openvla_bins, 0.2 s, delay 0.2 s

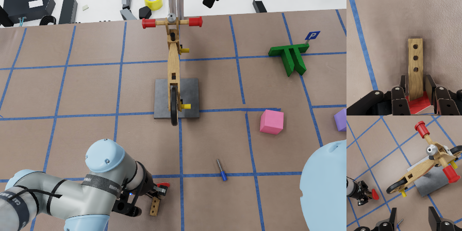R 83 -250 490, -31 55 78, 47 -62 63, 44. L -57 253 735, 29 56 78, -91 -8 40, 30. Camera 801, -6 -41 -91

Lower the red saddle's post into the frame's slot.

128 128 128 128 128 128 129 128 129 129 128 128 128 87
